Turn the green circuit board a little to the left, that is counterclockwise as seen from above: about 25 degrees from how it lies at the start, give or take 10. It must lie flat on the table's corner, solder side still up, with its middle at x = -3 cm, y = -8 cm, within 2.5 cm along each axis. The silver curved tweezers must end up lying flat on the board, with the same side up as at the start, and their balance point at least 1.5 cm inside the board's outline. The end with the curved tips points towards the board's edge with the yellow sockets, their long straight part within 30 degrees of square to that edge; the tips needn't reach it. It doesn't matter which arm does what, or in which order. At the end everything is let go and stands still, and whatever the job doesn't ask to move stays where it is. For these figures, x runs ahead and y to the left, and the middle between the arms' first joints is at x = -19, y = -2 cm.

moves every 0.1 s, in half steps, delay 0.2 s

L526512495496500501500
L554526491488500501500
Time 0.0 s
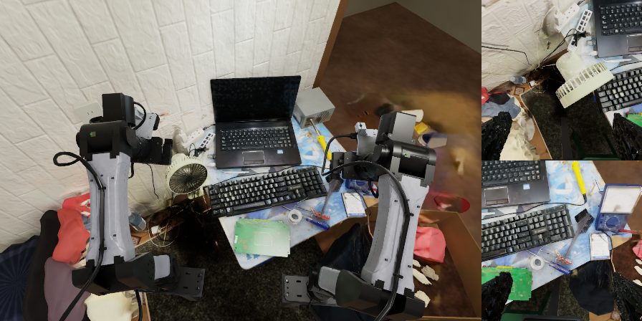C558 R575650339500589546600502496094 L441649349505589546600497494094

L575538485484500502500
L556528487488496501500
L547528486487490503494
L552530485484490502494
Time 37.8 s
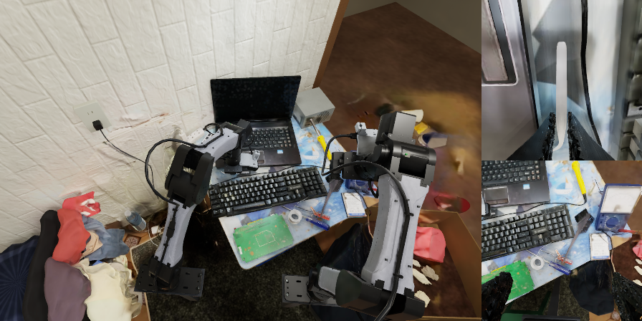C558 R575650339500589546600502495094 L495724378499600501504501400014

L501500494
L501500494
L501500494498502501495
L501500494498502501495
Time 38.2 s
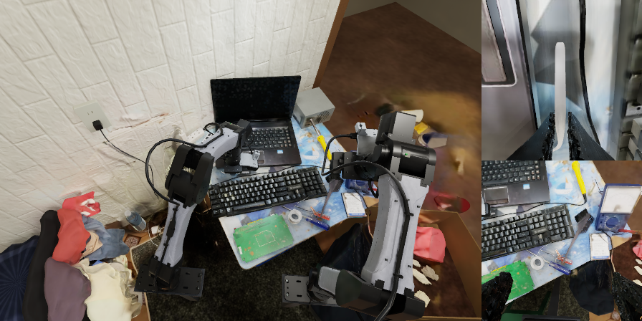C558 R575650339500589546600502495094 L495724377499600500504500400014

L501500494498500501494
L499500496498500501495
L498500497498500501495
L498500497498500501495
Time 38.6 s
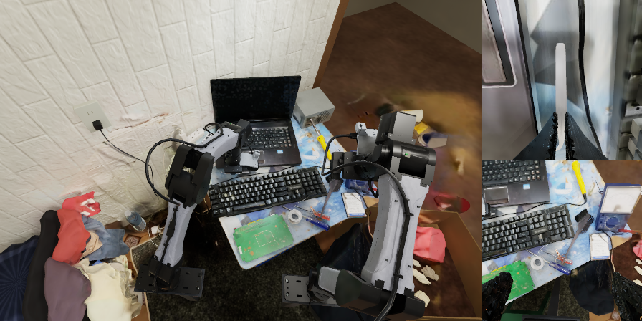C558 R575650339500589546600502495094 L495724377500600500504500400009

L499500496498500501495
L499494496500500500506
L498488497
L496470498
L498454497
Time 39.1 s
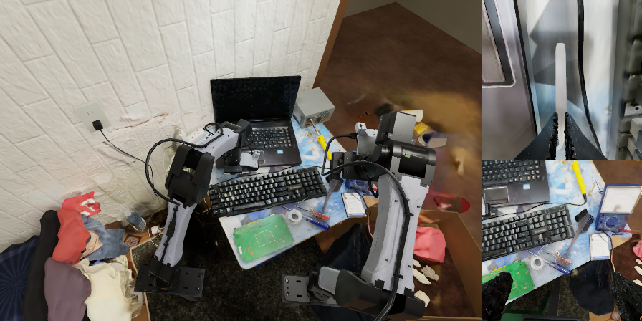C558 R575650339500589546600502495094 L495724377500600499504499400009

L500430503
L505410516509500498500
L506422521510500497500
L505442516510500497500
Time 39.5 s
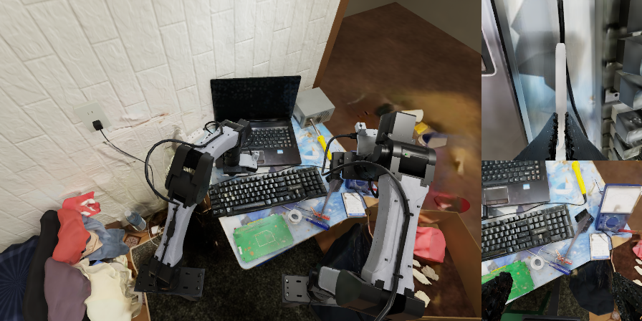C558 R575650339500589546600502495094 L494722374498600494504494400009

L501460512510500497500
L504464515512500496500
L505466519515500496500
L506466521515500496500
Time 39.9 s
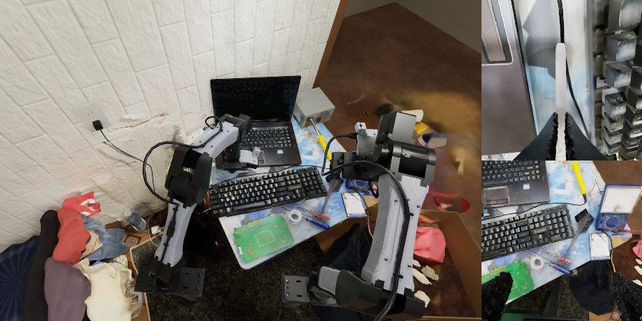C558 R575650339500589546600502495094 L494717375497600493504493400009

L505466519515500496500
L505466519515500496500
L505468519515500496500
L505472519513500497500
L502482516509500498500
L501496512
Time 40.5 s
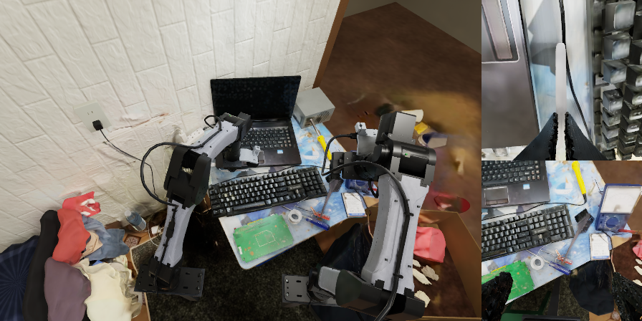C558 R575650339500589546600502495094 L494715375498600495504495400009

L499504508
L498504504
L500504503
L500504500
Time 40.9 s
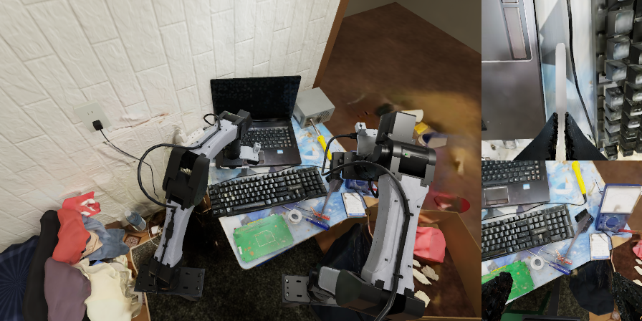C558 R575650339500589546600502495094 L494712377499600499504499400009

L500504500
L500506500
L500504500
L499506498
L499506498
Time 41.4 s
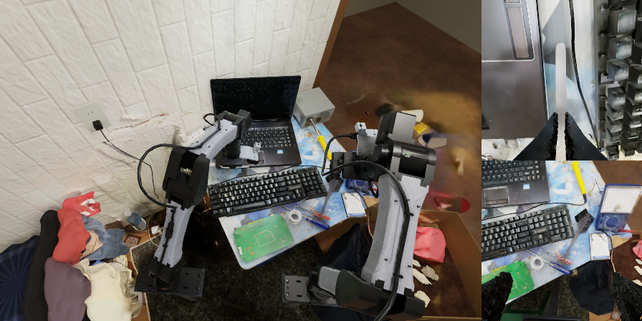C558 R575650339500589546600502495094 L494712377499600499504499400009

L498508497
L500506497
L499506498
L499506496
L510502470498516501500
L520496441498532501500
L519496443498530501500
L528478435502538499500
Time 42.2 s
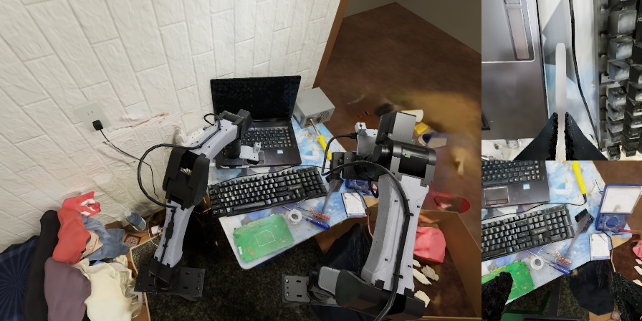C558 R575650339500589546600502495094 L495712377499600500503500400009

L532468437506542495500
L521474446505534496500
L525480438505538496500
L527486434505542496500
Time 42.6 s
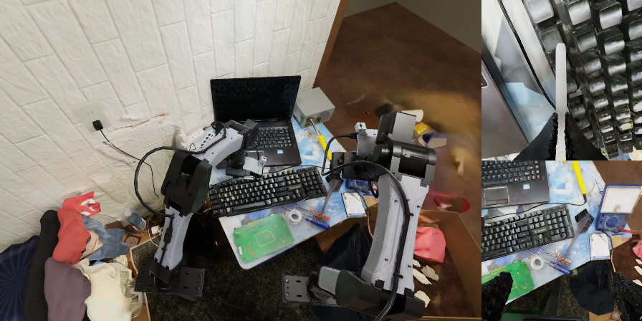C558 R575650339500589546600502495094 L498713367497600497485497401009

L519490443503534498500
L525488438503538498500
L527488434504542495500
L519492443502534499500
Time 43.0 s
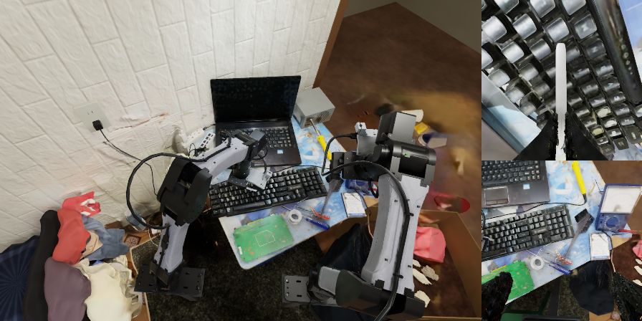C558 R575650339500589546600502495094 L502712357497600497466497406009

L523490435500538497500
L526492432502542496500
L516492439500534497500
L520490431500538497500
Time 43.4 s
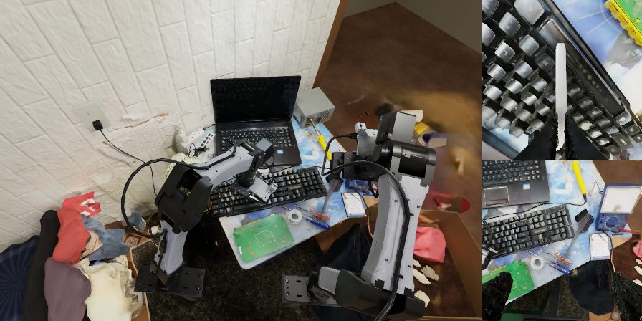C558 R575650339500589546600502495094 L507712348498600499448498415009

L523492429502540496500
L515494438500532497500
L520494431500538497500
L522494430500540497500
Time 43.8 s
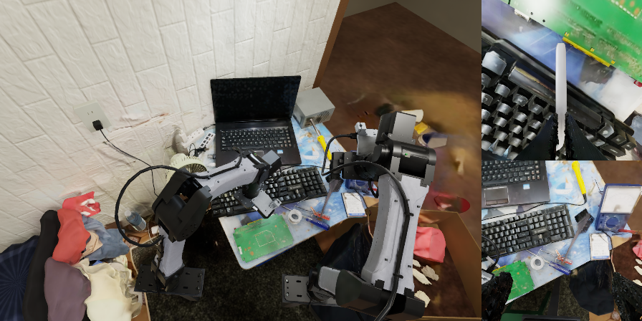C558 R575650339500589546600502495094 L510712340498600499434498425009

L515496441500532497500
L516498432500538497500
L516500435500538497500
L512500443500532500500
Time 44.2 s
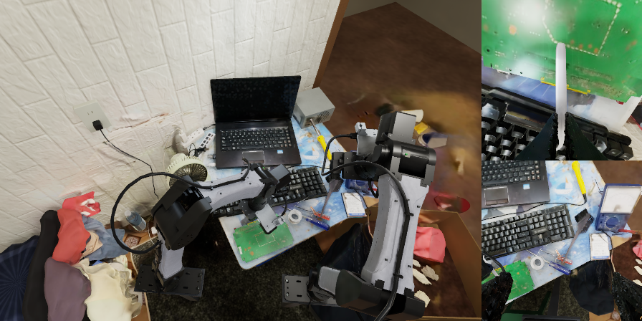C558 R575650339500589546600502495094 L515712329498600499419498441009

L511508449500528500500
L505514458500522497500
L501520462500518500500
L501512469499514498500
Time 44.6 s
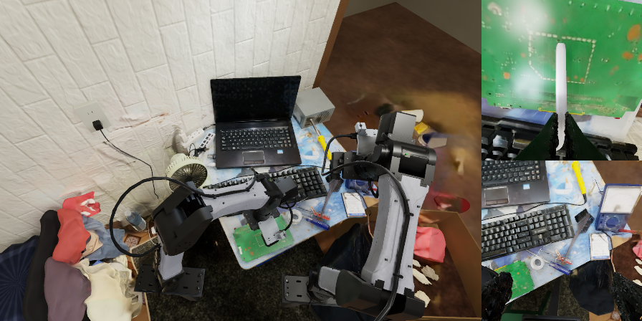C558 R575650339500589546600502495094 L518714321498600500411498455009

L503510478500510497500
L498514481500506497500
L496518478500506500500
L496518478
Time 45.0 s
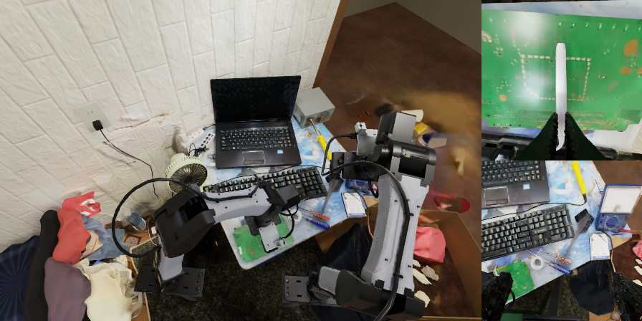C558 R575650339500589546600502495094 L519716318499600500408499461009

L498516481500506500500
L495520481
L494520482
L491516485
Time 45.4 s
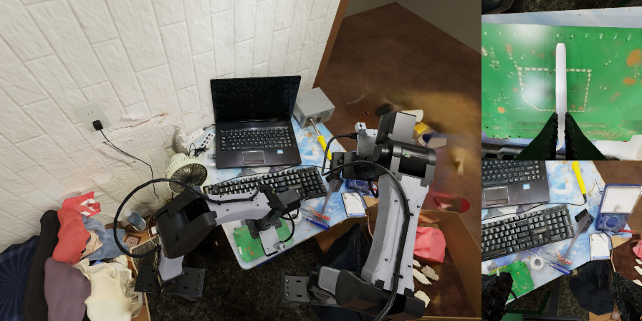C558 R575650339500589546600502495094 L520718316500600501407500463009

L489514486
L487512487
L485512487
L486512485496502505500
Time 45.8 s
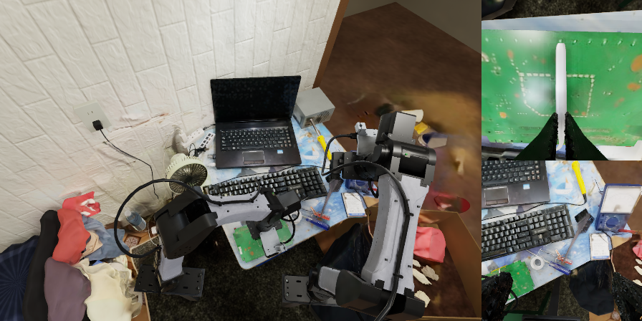C558 R575650339500589546600502495094 L521719316501600501407501464009

L485512487496502505500
L489508489
L494504492
L496502495
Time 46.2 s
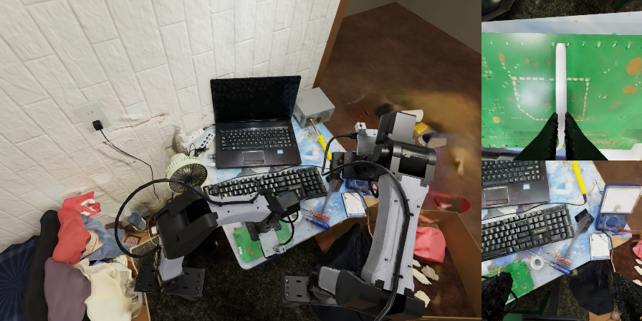C558 R575650339500589546600502495094 L520720315500600501407500464009

L496502495
L496502495
L496502495
L496502495
L496502495
L496502495
L496502495
L496500495498500501515
L496500495498500501515
L499486498500500500528
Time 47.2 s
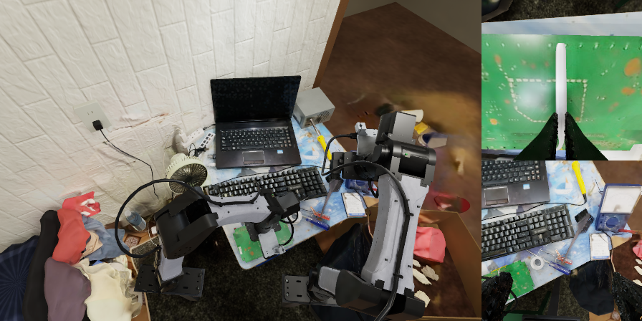C558 R575650339500589546600502495094 L519720315499600500407499464011

L503474500499500498519
L504430502500500497523
L502386503500500497514
L474364505501500494521
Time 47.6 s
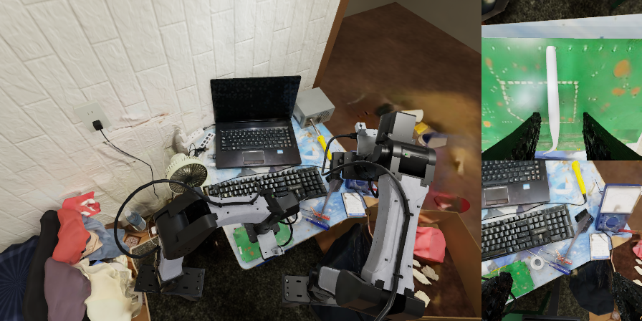C558 R575650339500589546600502495094 L518720313497600499406497465044

L440364504502500493515
L404400496499498498520
L392434497497498502513
L395464495496498505507
